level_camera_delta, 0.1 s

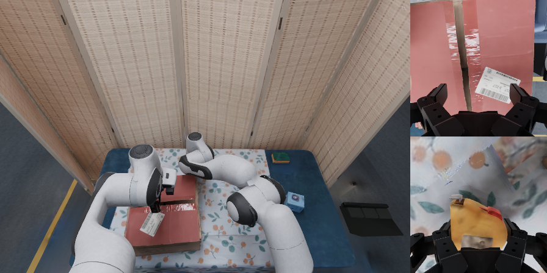R -60 1092 716, -6 100 4, -58 0 -82, 63. L -178 816 390, 2 100 1, 1 1 -100, 85. Camera 1132, 1 74 68, 100 -1 0

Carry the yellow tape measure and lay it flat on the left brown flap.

R538430509500499501487
